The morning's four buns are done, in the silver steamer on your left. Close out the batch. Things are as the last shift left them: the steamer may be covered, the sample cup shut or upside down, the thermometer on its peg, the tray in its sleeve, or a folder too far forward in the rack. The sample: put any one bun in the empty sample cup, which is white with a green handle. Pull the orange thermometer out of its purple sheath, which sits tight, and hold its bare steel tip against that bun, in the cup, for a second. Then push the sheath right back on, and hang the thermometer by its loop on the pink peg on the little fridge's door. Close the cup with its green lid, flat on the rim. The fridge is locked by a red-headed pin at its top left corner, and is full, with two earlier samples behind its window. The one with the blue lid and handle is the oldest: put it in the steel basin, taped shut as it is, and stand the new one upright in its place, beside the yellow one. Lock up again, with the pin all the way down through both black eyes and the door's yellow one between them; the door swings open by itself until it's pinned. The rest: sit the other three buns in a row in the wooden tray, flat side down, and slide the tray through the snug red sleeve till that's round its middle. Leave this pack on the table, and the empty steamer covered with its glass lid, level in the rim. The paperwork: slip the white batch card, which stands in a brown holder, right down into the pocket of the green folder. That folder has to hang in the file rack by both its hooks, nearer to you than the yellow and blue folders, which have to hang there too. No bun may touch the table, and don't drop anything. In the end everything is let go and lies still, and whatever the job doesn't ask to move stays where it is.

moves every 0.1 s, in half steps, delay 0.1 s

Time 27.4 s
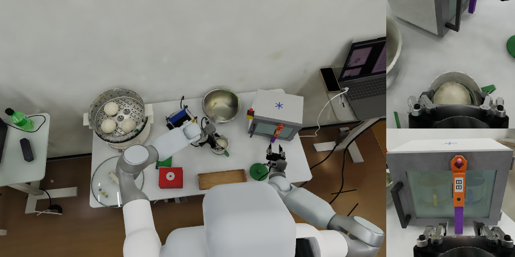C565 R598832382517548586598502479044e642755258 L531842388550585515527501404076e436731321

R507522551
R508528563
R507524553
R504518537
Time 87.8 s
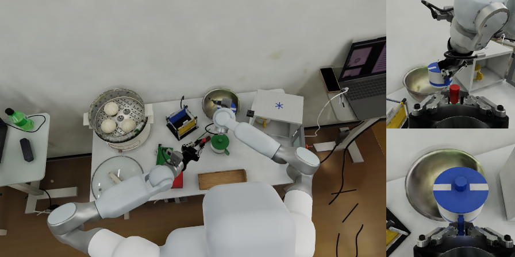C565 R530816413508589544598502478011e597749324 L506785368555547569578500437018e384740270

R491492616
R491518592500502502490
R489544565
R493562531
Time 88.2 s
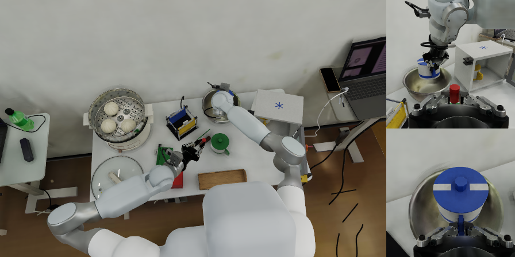C565 R529819433507590543597503478011e584743331 L506785368555547569578500437018e384740270

R493564511
R492568503
R496570502e470510499
R496556500e474506499
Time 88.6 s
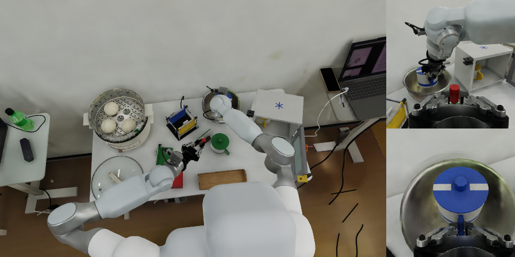C565 R528834436507590543597503477011e576746331 L506785368555547569578500437018e384740270

R500540502
R498516504
R498502504
R496496504500500500521
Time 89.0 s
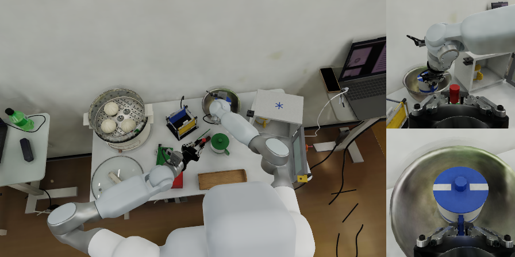C565 R528841435507590543597503477011e573747330 L506785368555547569578500437018e384740270

R496496504500500500521
R496496504502500500518
R496494504502500500506
R498496502e502490504
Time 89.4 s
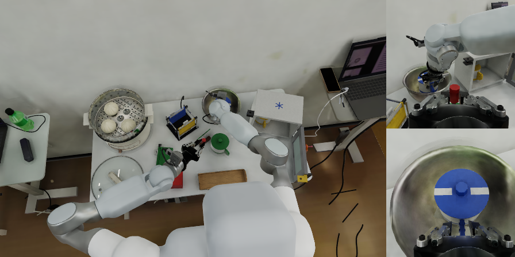C565 R528841435508590543597503477030e572747330 L506785368555547569578500437018e384740270

R502496502e502490504
R504496504
hold
hold
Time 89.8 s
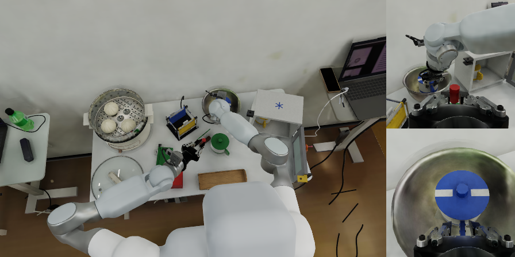C565 R528841436508590543597502478031e572746331 L506785368555547569578500437018e384740270

hold
R498484496
R497464492
R497434490
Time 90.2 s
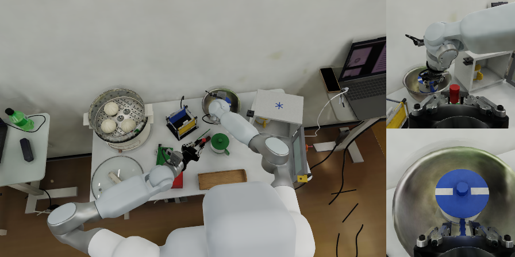C565 R527839435508590543597502477031e574746331 L506785368555547569578500437018e384740270

R497416486
R498408482
R500408478502496502500
R509428447504480502500
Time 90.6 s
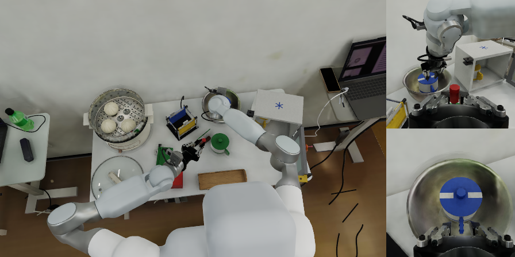C565 R526824430508590543597502478031e584742331 L506785368555547569578500437018e384740270

R522446416506466503500
R541482388506458501500
R548508378508454499500
R551530370506454499500
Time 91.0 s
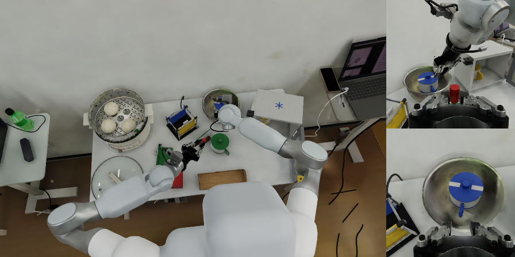C565 R526814416496588547600505499031e603739325 L506785368555547569578500437018e384740270

R549538368504454498500
R551544370504456498500e607466414
R549550372504456498500e595462413
R548558382504460498507
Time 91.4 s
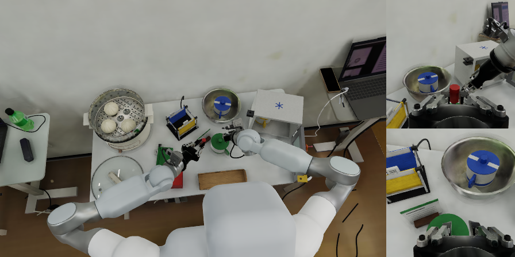C565 R533820387476584548592505539031e628735307 L506785368555547569578500437018e384740270

R545564388504462498507
R537556413500474498507
R530540441498486498500
R513518475500492500500
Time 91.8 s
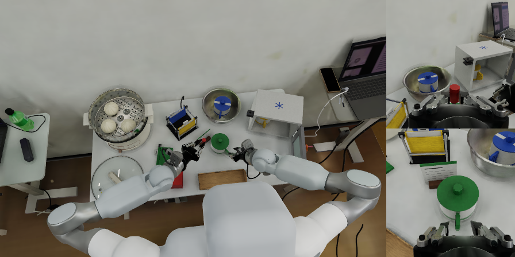C565 R540830368465583543580503560038e639731295 L506785368555547569578500437018e384740270

R507510487
R502502496
R502502498
hold
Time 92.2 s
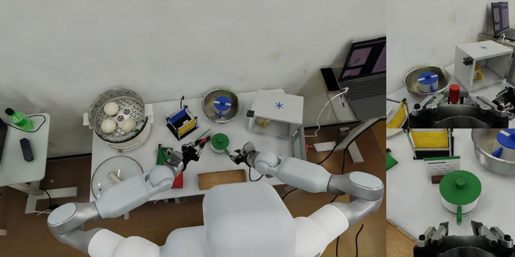C565 R541831365464583542579503562039e640731293 L506785368555547569578500437018e384740270

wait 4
R495510506500502500500
R493520511
R482538518498504498500
R477550526498506498500
R469552527
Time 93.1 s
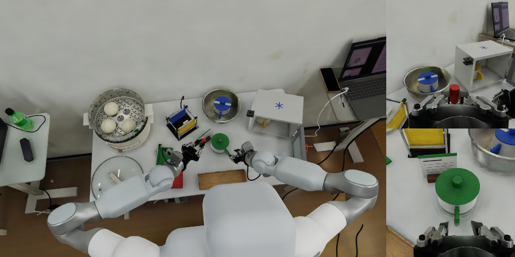C565 R540836369466583543580502559039e638734296 L506785368555547569578500437018e384740270

R473552525498502498500
R478538518
R481526512
R489514507e486498517
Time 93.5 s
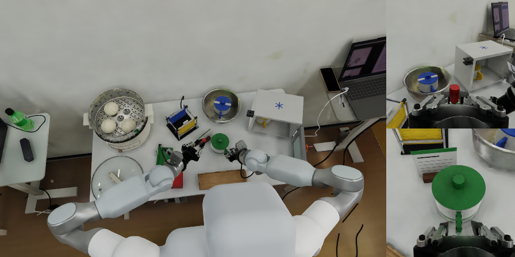C565 R535845373467584543581502558039e632739302 L506785368555547569578500437018e384740270

R496506502e493492513
R498500504500500500461
R497498506502500500461
R498500504502500500472
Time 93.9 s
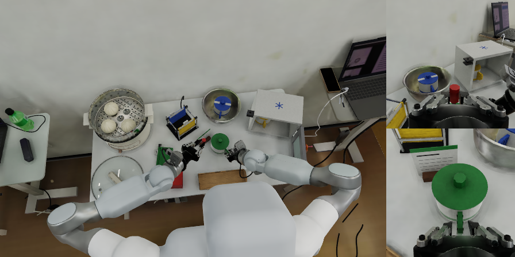C565 R535846373467584543582502558020e630739304 L506785368555547569578500437018e384740270

R498500502500500500490
R498500502500500500490
R500500502500500500490
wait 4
R500482500
R500462500
R522440502502508500490
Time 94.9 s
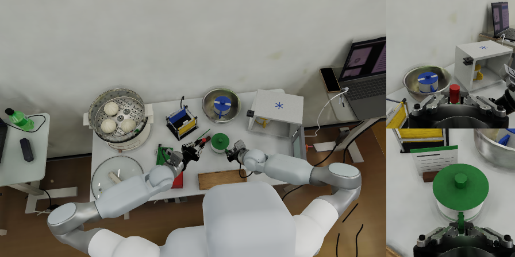C565 R535845373468585542581502558011e631738303 L506785368555547569578500437018e384740270

R548428505502518502490
R578440502502526502490
R598454502502532500490
R607468499502536500490
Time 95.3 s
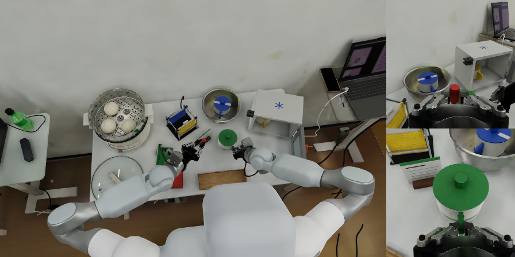C565 R545834374474584547589502546011e637732297 L506785368555547569578500437018e384740270

R607476497502536500490
R609486495500534500490
R609488495500534500490
R611492495502536498490
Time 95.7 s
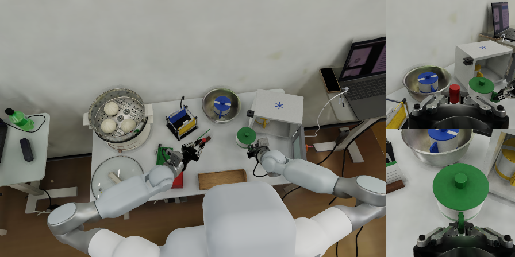C565 R566831374486584552597502523011e644727288 L506785368555547569578500437018e384740270

R609494495502536498490
R607504493500536500490
R609508495500536500490e514494459
R611518497500534498490e511500467
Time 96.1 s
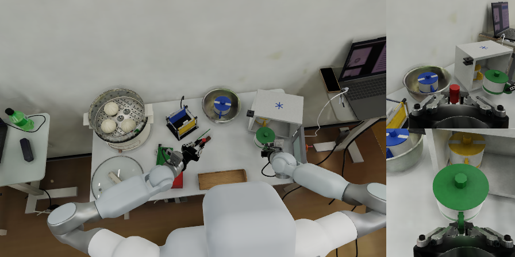C565 R587831374500584554600502498011e648724280 L506785368555547569578500437018e384740270

R607526497500534498490
R578524524500522500490
R549514557500510500490
R527504577
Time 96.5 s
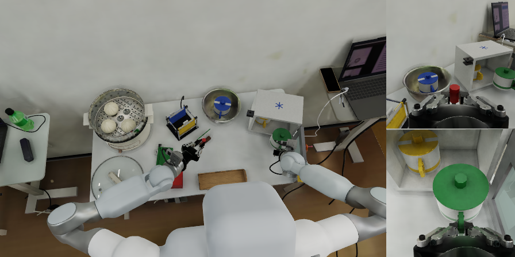C565 R605836377510585552598501479011e648725278 L506785368555547569578500437018e384740270

R514498584
R510496583
R510496581
R512496582e477534532
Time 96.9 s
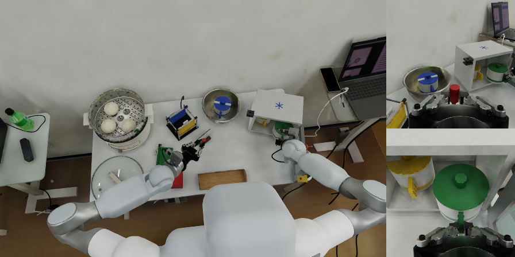C565 R609837391511585552598501478011e645729285 L506785368555547569578500437018e384740270

R512496582e475534534
R509502573
R507506567
R503504547
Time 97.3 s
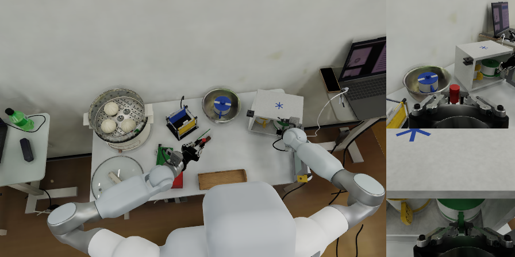C565 R613838406511585552598501478011e640734291 L506785368555547569578500437018e384740270

R498508522
R495508506
R498504502
R500502502502500500521
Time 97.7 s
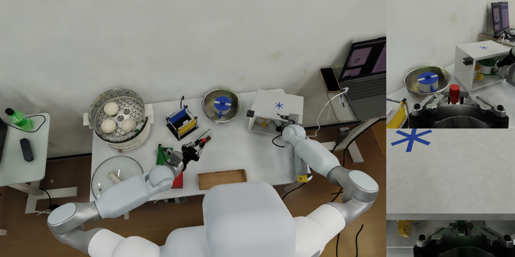C565 R613839410511584553598501478011e638736294 L506785368555547569578500437018e384740270

R500502502502500500521
R498502500500500500518
R498502498500500500506
hold
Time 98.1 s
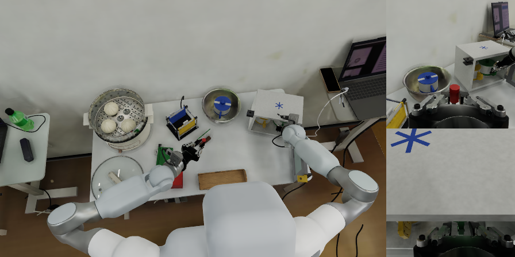C565 R613839410511584553598502478030e638736294 L506785368555547569578500437018e384740270

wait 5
R498500482
R493500465
R486500434
R483500412
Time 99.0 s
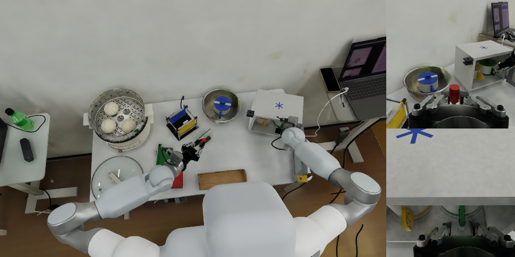C565 R611839406511584554597502478031e640735291 L506785368555547569578500437018e384740270

R480502398
R482502396
R486478398500492500500
R490456401502486500500
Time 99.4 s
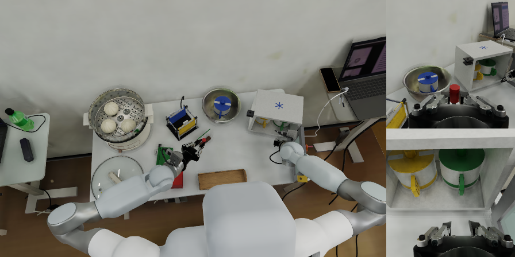C565 R606838387510583554598502479031e646729281 L506785368555547569578500437018e384740270

R505424412506480499488
R512406421508474499487
R520396424508472499480
R524396424508474499486
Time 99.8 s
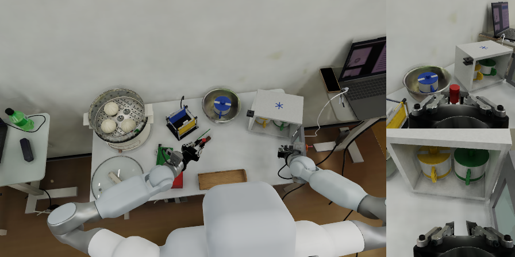C565 R603823370499581559600504497018e652713264 L506785368555547569578500437018e384740270

R526396424508476499485
R523396426508474497492e476364401
R556412437508480497500e464368416
R590436443503486494500
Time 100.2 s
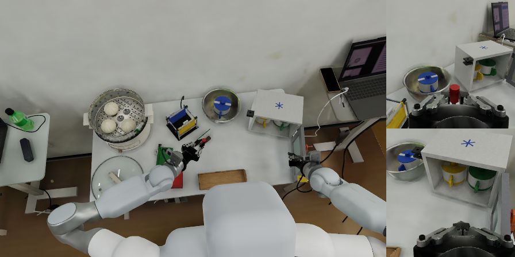C565 R605802356485576563598505517000e651691245 L506785368555547569578500437018e384740270

R626468464501496494500
R642486486
R617528492
R587556497
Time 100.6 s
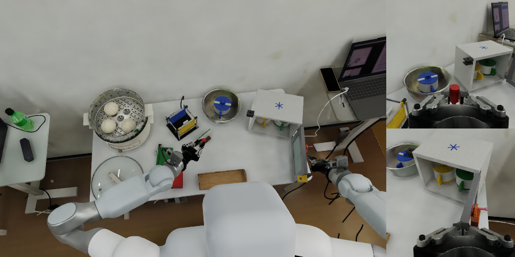C565 R626797350483575564597503522000e646679237 L506785368555547569578500437018e384740270

R518576498
R472580501e519538550
R423552504e514528542
R399526504
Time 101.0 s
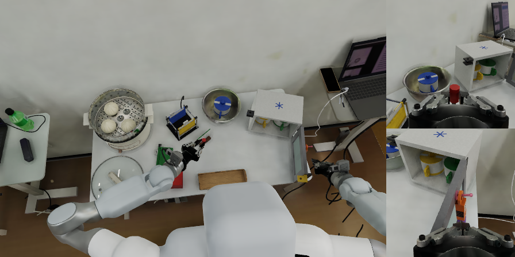C565 R630809350486575564598501520000e649684243 L506785368555547569578500437018e384740270

R390506517
R389504527
R391500541 L513502509502502500490
R395498550 L528502521
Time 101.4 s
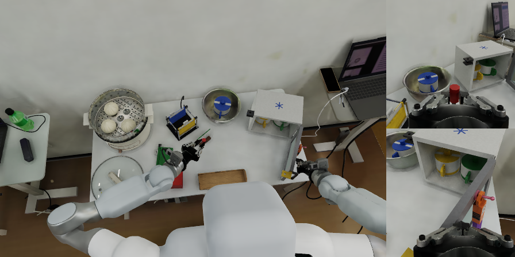C565 R612812353486576563598501520000e651690248 L507785369555547569578501437018e385741271

R400498560 L560502546502506498490
R405498569 L580502564502506496490
R414496580 L591502577502506496490
R423494587 L595504580502508498490
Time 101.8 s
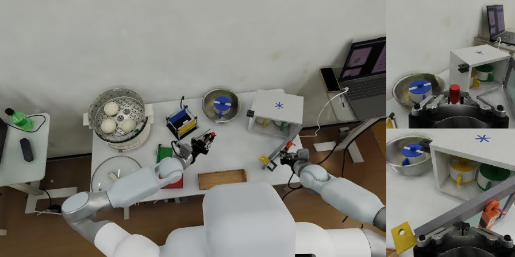C565 R596812364486577563598501521000e653704257 L520785378559545567575500434018e394746283

R434494594 L594504584504508498490e587542573
R442494599 L592504584504506498490e592540565
R456494602 L592506584502504496490
R464492603 L592506584502506498490
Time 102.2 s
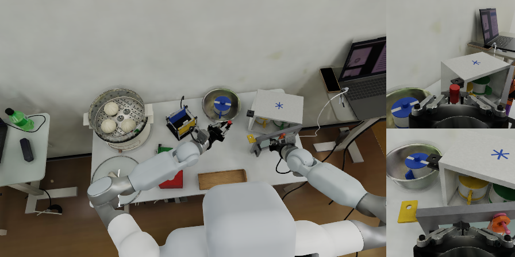C565 R586812381485577563598502521000e651720269 L540785393564542565571500430018e411753298

R477492588e475564550 L592504584502506498490
R485492575e478550540 L590504585502506498490
R491500551 L586506581502506498490e604502547
R494500538 L579506578504504500490e605498539
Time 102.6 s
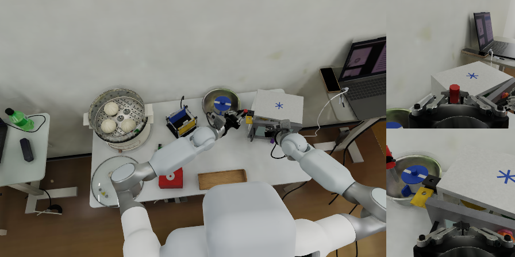C565 R583811397485576563598502521000e647730278 L560786409568540561567500425018e431753310

R497496528 L545516551
R500496522 L516526526
R499496512 L501526510
R499496506 L506512501
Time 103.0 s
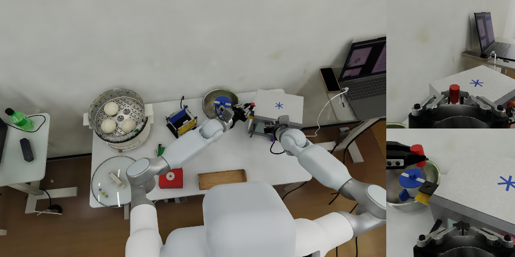C565 R582811401484576563598502521000e646732281 L568789417569539561566501425018e443753314

R500496504 L504500498
R500496504
R499496506
R500496504
R500496504
R500496504
R500496504
R500496504
R500496504
R500496504
R500496504
R500496504 L498506500
R500496504 L496512500
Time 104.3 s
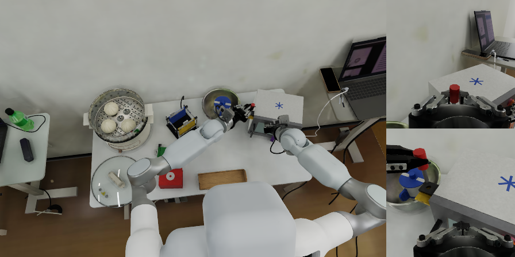C565 R582812401484576563598503522000e645732281 L569789417569539561566501425018e444754314

R500496504 L496520500
R500496504 L494524499
R500496504 L496522500
R500496504 L498522500
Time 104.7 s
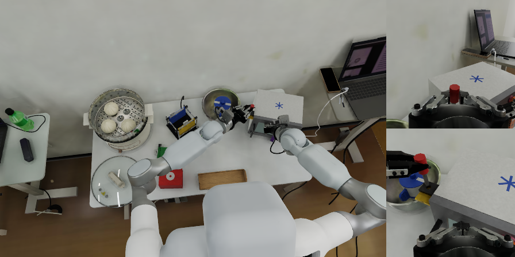C565 R582812401484576563598503522000e645732281 L569792417569539561566501425018e444755314

R500496504 L500522500
R500496504 L500524500
R500496504 L500528502
R500496504 L498532502
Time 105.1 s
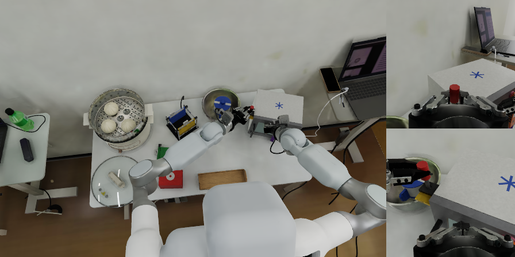C565 R582812401484576563598503522000e645732281 L569796417569539561566501425018e445756313

R502496504 L496534500
R502496504 L496530500
R502496504 L498518500
R502496504 L498508500
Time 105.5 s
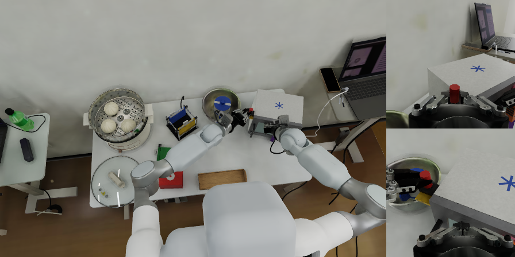C565 R582812401484576563598503522000e645732281 L569801417569539561566501425018e446757313

R502496504 L498504500
R502496504 L498504500
R502496504 L498504500
R502496504 L498504500
R502496504 L498504500
R502496504 L498504500
R502496504 L498504500
R502496504 Le498492504
R502496504 Le498492504
R502496504
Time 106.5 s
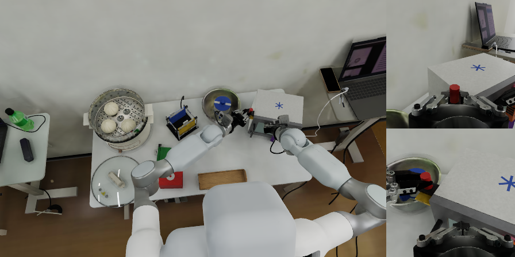C565 R582812401484576563598503522000e645732281 L569801417569539561566501425018e446757313

R502496504
R502496504
R502496504 L498500500500500500516
R502496504 L498500500500500500516
R502496504 L498500500500500500514
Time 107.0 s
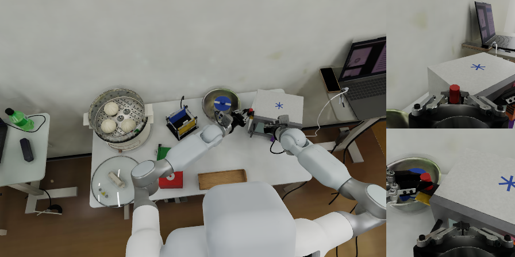C565 R582812401484576563598503522000e645732281 L568802417569539561566501425024e446757313

R502496504 L504494500500500498505
R502496504 L504494500
R502496504 L502496500
R502496504
R502496504
R502496504
R502496504
R502496504
R502496504
R502496504
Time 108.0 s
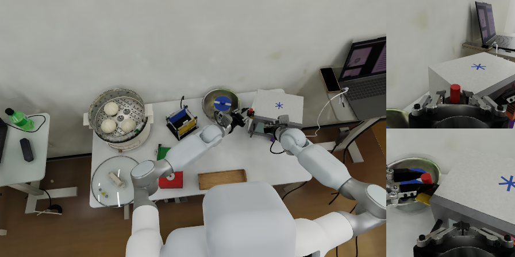C565 R582812401484576563598503522000e646732281 L568802417569539561566501425033e445757313

R502496504
R502496504
R497488490 L489494489
R494480475 L476488478
R492472443 L449482467
R490474417494500499500 L436476455
R503500392486502497514 L414476477498496502509
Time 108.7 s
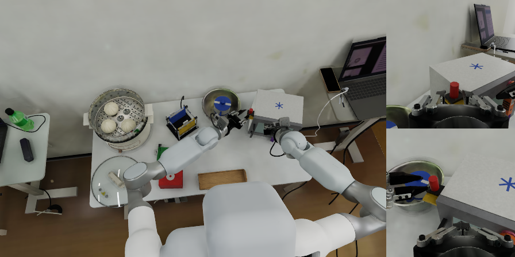C565 R580806395484575564598503521000e648729278 L562799412569539561566501425033e437757310

R518526379479506494509 L397478502496490504509
R525544370474508495507 L381480528494486503524
R523546370474506495500 L380480534494486503520e443492470
R527548370473506493500 L378484538494486503514e449496469
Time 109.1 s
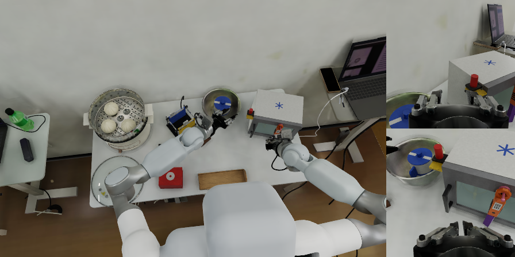C565 R582810373488583554599504516008e651720269 L541795413564543564571499430052e422754305

R525546370472506495500 L378486536494484503505
R523542374474506495500 L374490534493484505500
R526542376475508493500 L374488532494484503500
R517532405480506496509 L373490528494484503500
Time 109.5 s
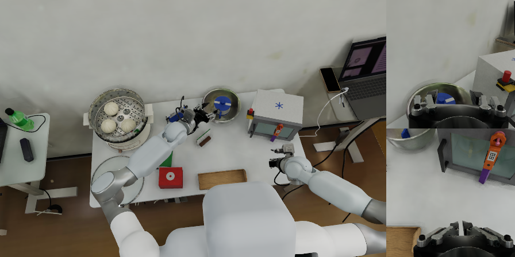C565 R586818350493592539599504510008e653712263 L516792420556548568578498437061e412751299

R511522433486502499509 L371494523493484505500
R508512465492500499507 L371494519491484505500
R504508480 L370496515491484505500
R501506488 L368496515493484505500e463486466
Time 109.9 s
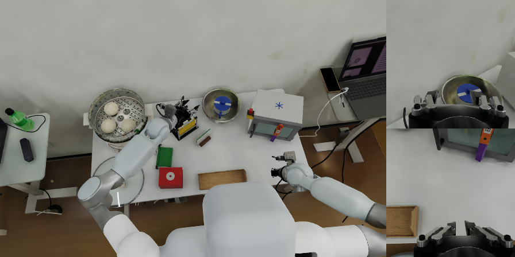C565 R588821340494594533600503508017e653709260 L491791424547553570584496446061e403747294

R501506488 L368500513494484503500
R501506488 L366502513492484503500
R501504488 L364506511491482505500
R499502492 L364500511493482505500
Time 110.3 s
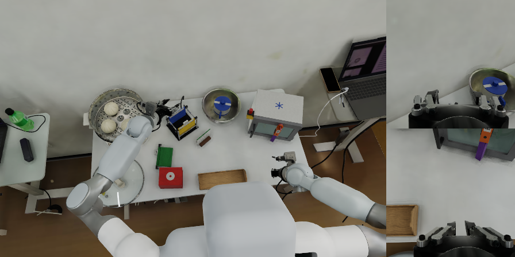C565 R589821340494595532600503508017e653708260 L466791426538558572590496456061e396744288

R498502496 L365502507491484505500
L363504506491482505500
L363502506491482505500
L365506501491482505500e478468484
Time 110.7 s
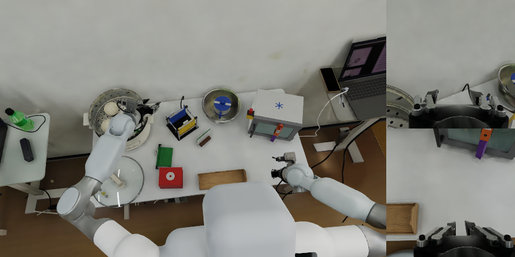C565 R589821339494595532600503508017e653708260 L440792427528563572594496466061e391739283

L359506498491482505500e478466484
L360512490491482505500
L363514486491482505500
L365518479491482505512
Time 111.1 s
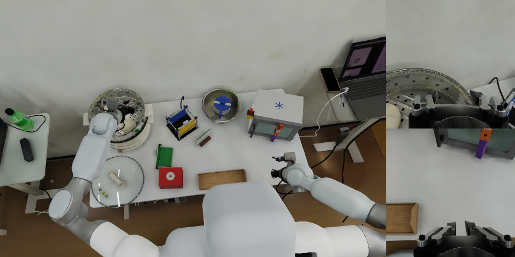C565 R589821339494595531600503508017e653708260 L415793426519568571597497477061e387734280

L364518476491482505512
L368520475491484505524
L372518475491484505518
L403514480493486505513
